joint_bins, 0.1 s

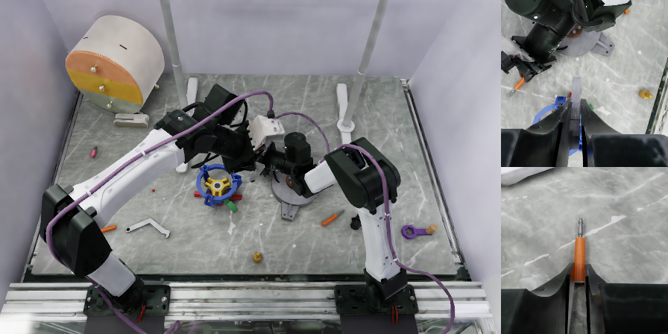R joints 29 127 54 55 -31 -9, 406 17 18, 46 85 -26, 88 -48 0, 11. L joints -41 90 85 -45 23 27, 265 8 224, 17 -69 -70, -97 -24 -1, 9. Camera -175 42 954, 51 -4 -86, -1 -100 4

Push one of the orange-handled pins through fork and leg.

128 123 129 122 128 128 0 128 128 128 128 128 128 0
